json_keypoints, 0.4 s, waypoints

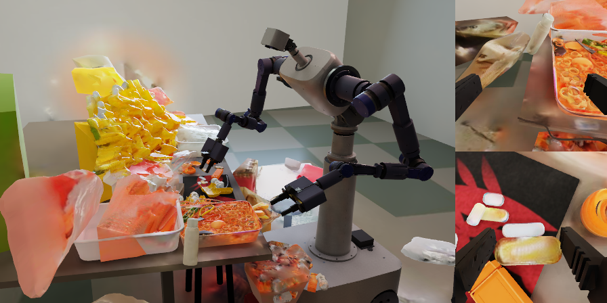R 441 -274 53, 55 13 -83, 23 -97 0, 50. L 379 420 165, 93 -2 -37, -2 -100 -1, 82. Camera 1009 1614 861, -32 -88 -34, -94 34 0
{"right": {"points": [375.8, -289.7, 152.3, 433.3, -240.0, 53.0, 449.2, -308.5, 52.7]}, "left": {"points": [267.7, 422.1, 208.4, 378.1, 368.8, 164.0, 380.6, 470.8, 165.0]}}

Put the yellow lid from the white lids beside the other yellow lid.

{"right": {"points": [340.5, -366.0, 146.6, 404.6, -331.1, 46.8, 409.8, -390.3, 47.2]}, "left": {"points": [267.5, 421.9, 208.4, 378.0, 368.8, 163.9, 380.4, 470.7, 165.0]}}
